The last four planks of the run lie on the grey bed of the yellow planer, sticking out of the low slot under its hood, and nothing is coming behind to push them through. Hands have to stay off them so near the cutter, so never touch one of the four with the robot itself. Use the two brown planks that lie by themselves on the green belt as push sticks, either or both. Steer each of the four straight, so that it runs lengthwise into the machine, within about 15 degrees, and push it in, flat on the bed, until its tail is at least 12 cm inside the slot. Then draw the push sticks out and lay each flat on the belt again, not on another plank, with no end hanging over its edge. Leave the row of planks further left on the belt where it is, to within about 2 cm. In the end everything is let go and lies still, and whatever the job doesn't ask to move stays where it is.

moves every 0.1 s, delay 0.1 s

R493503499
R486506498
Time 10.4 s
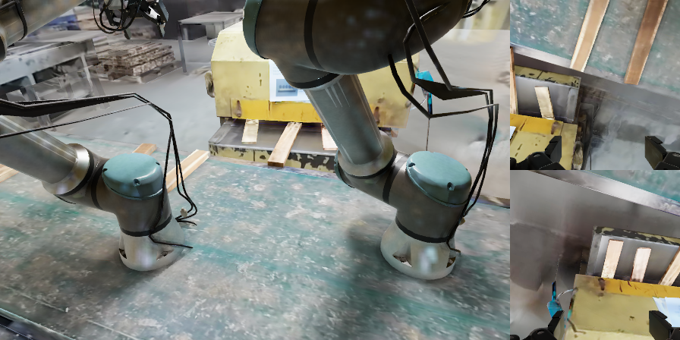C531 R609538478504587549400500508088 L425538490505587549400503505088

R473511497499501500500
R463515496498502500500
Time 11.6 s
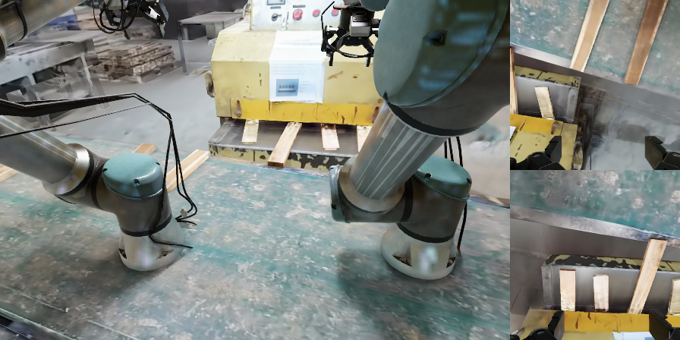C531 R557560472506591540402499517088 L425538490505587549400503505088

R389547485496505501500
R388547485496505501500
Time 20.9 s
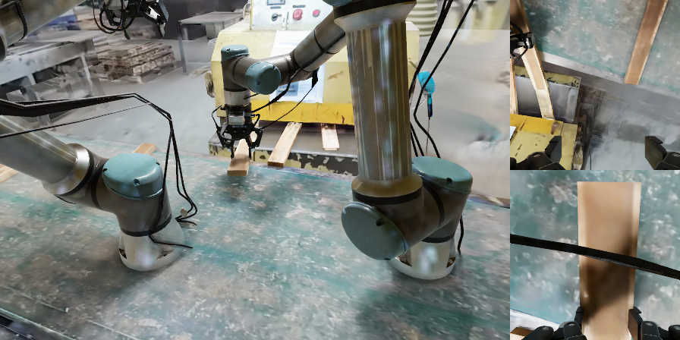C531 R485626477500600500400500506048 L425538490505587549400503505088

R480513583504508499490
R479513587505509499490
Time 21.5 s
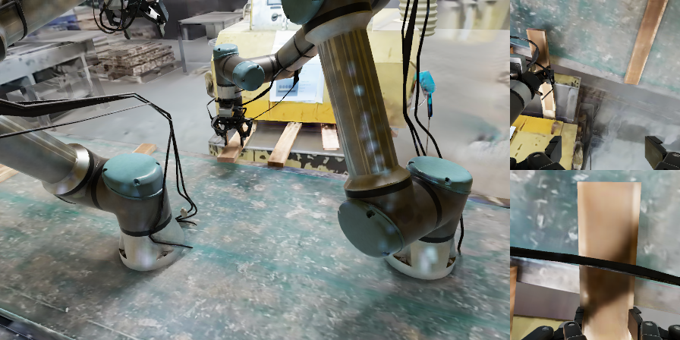C531 R478630507501600506401500516048 L425538490505587549400503505088

R491512592505507499490
R497512592504506499490
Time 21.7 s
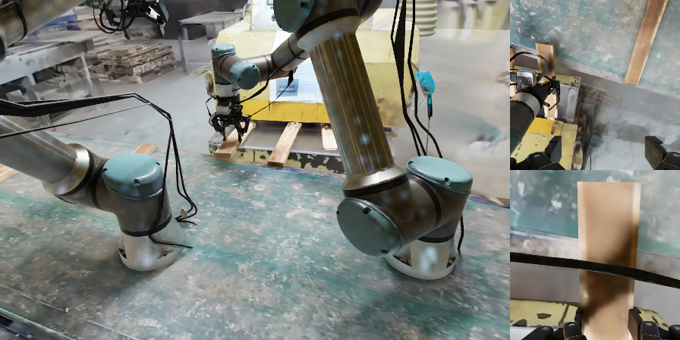C531 R476631518501600508402500519048 L425538490505587549400503505088

R506512591504504499490
R513512591504503499490
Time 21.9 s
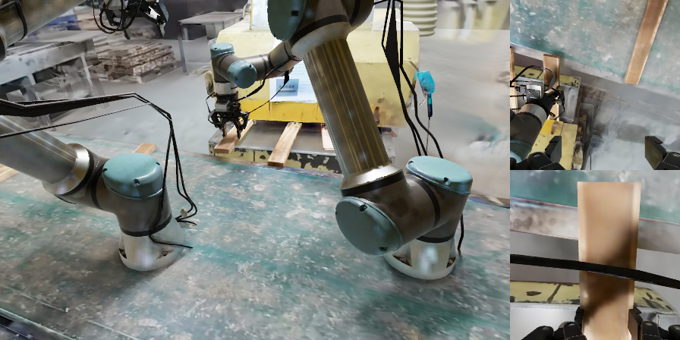C531 R475633529502599510402500522048 L425538490505587549400503505088

R517511583504502499490
R518511576504501498490
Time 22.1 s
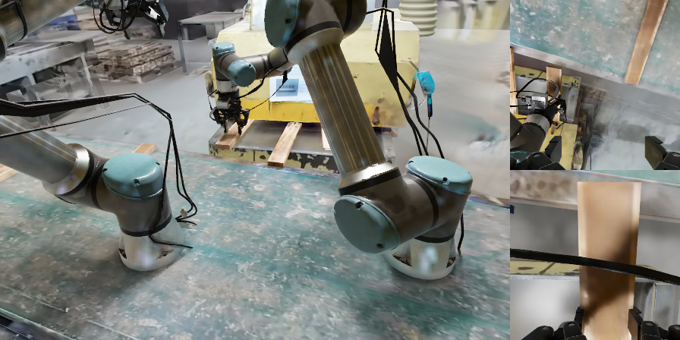C531 R476634540502599512403500523048 L425538490505587549400503505088

R515508554
R510507536
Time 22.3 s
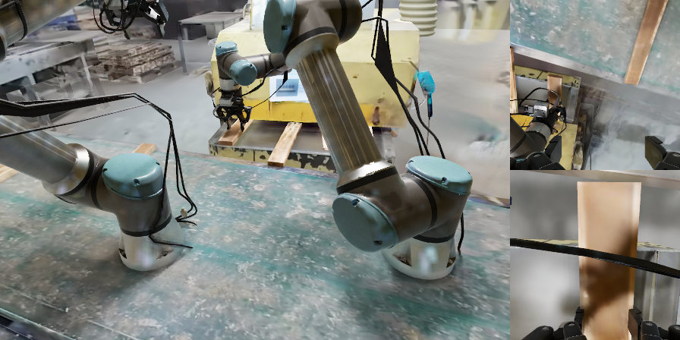C531 R478635549503599514403500524048 L425538490505587549400503505088

R503503504500500499490
R496501479498500500490
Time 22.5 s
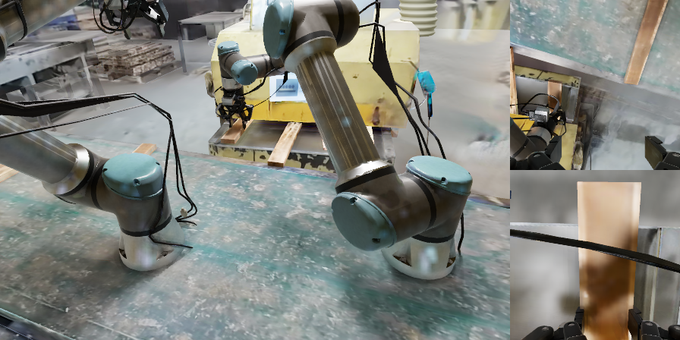C531 R479635554503599515403500524048 L425538490505587549400503505088

R488497448497500501490
R481493422496500501490
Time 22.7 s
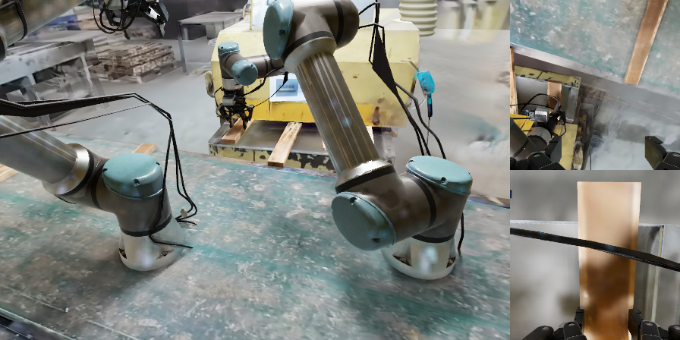C531 R479636553504599514403500524048 L425538490505587549400503505088

R476488405495500502490
R474486394494500501490
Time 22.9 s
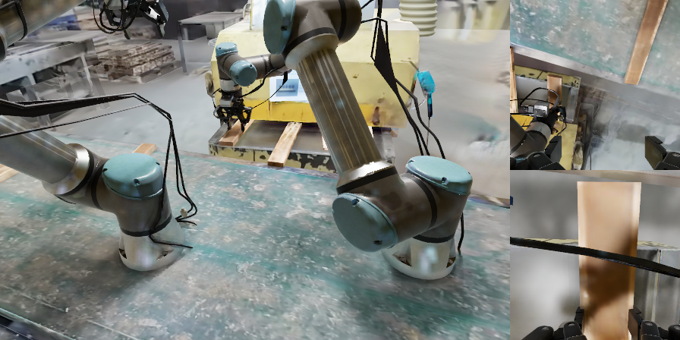C531 R477635545503599513403500524048 L425538490505587549400503505088

R476485389494500501490
R479484386494499501490
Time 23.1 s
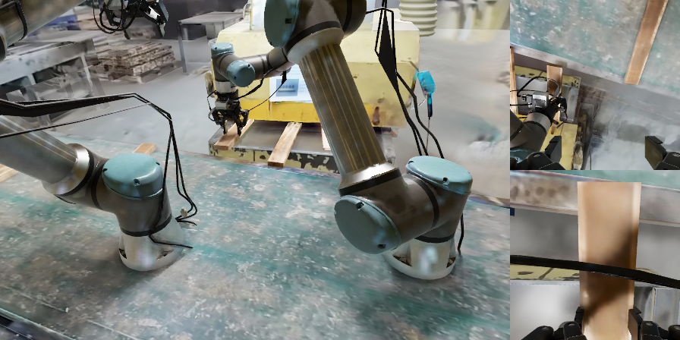C531 R474633532503599510403500524048 L425538490505587549400503505088

R488484384495498501490
R496485383495497501490
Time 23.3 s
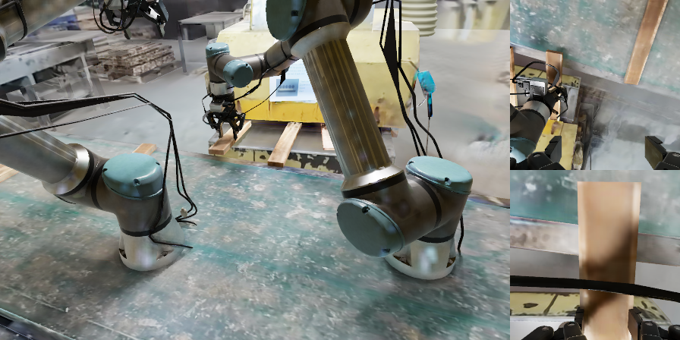C531 R471631519502600508403500524048 L425538490505587549400503505088

R506485383495497501490
R514486383495496501490
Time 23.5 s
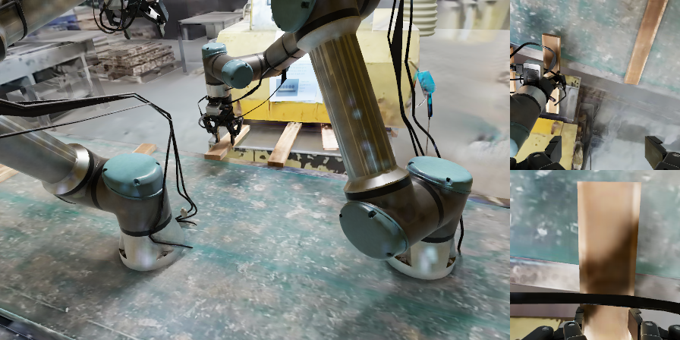C531 R471629505502600506403500523048 L425538490505587549400503505088

R519486383496496501490
R522487384496495501490
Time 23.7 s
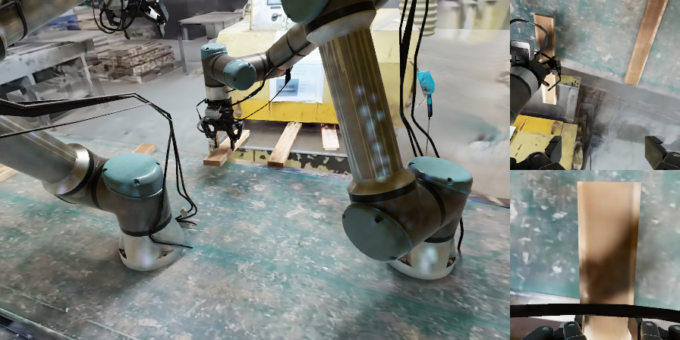C531 R472627491501600504402500521048 L425538490505587549400503505088

R523488384496495501490
R523489384497495501490
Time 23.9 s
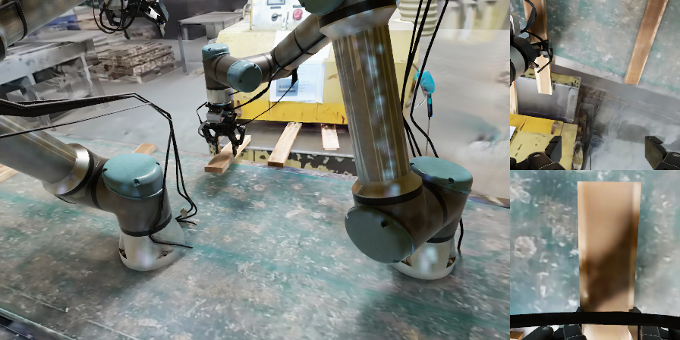C531 R474625477501600502402500519048 L425538490505587549400503505088

R521493383497497501490
R519496382
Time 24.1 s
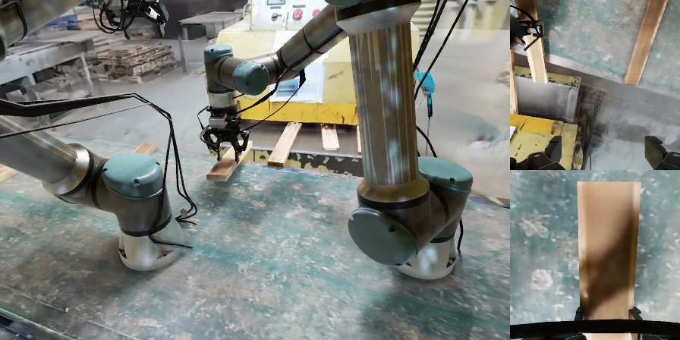C531 R477624463500600500401500517048 L425538490505587549400503505088

R528500391499502500490
R537503401499506500490
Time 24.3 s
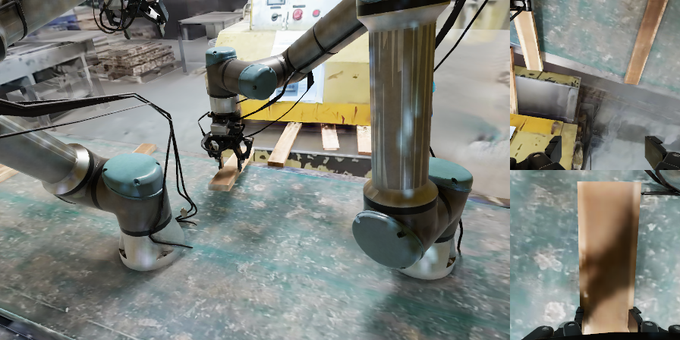C531 R479623449500600500401500516048 L425538490505587549400503505088

R547506426500509500490
R554507449500512500490
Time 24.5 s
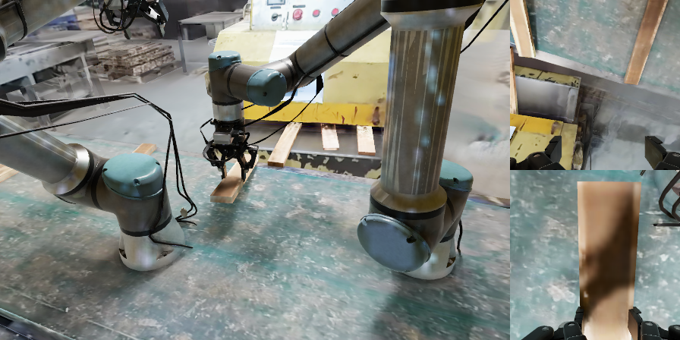C531 R483623437500600499402500518048 L425538490505587549400503505088

R543506470500510500490
R530505484500508500490
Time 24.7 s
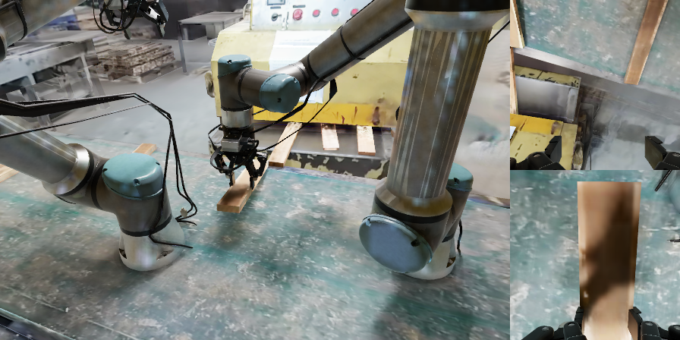C531 R489624430500600499403500522048 L425538490505587549400503505088

R518504492500505500490
R509502496
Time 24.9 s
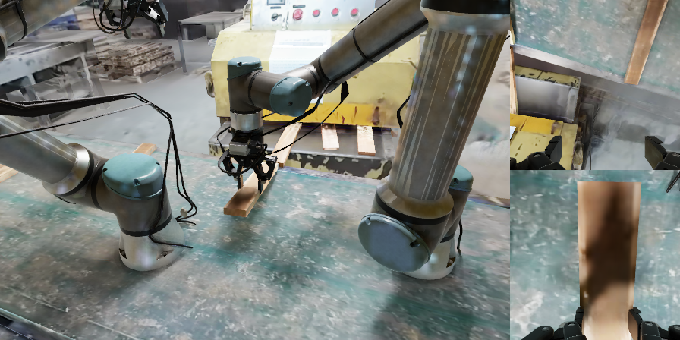C531 R494624428500600499403500526048 L425538490505587549400503505088

R504502498
R502501499
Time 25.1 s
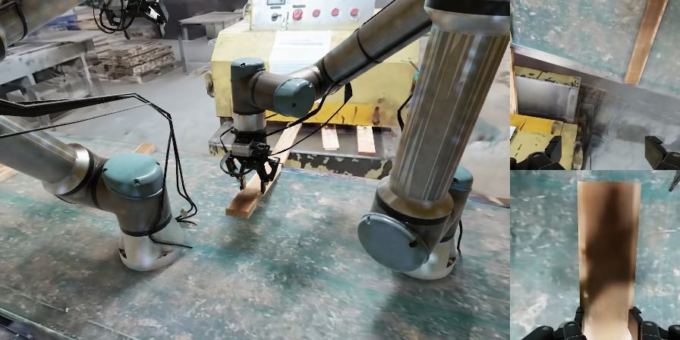C531 R495624427500600499404500527048 L425538490505587549400503505088

hold
hold
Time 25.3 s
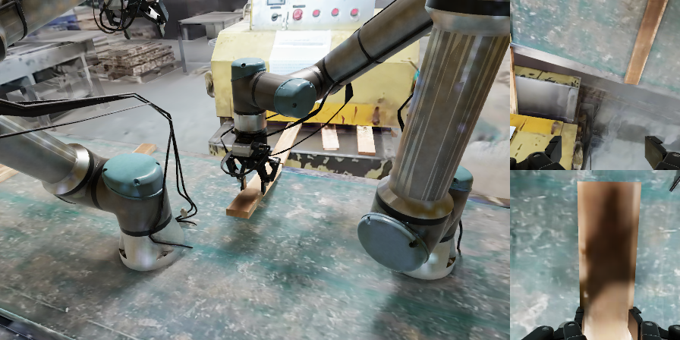C531 R495624427500600499404500528048 L425538490505587549400503505088

hold
R503503509
R505505518
R508506527
R510506532
